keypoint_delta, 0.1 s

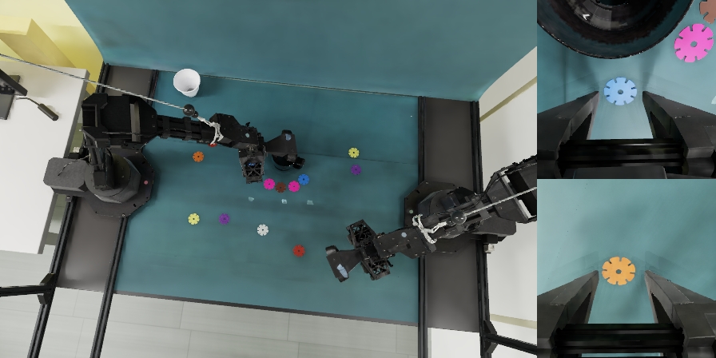R 270 1026 64, -1 100 0, -40 0 92, 42. L -36 1030 322, 0 100 0, 11 0 -99, 41. Camera 1048, 1 97 26, 100 -1 0

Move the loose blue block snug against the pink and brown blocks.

R502503499503500495499500503 L500500500500500496499500504
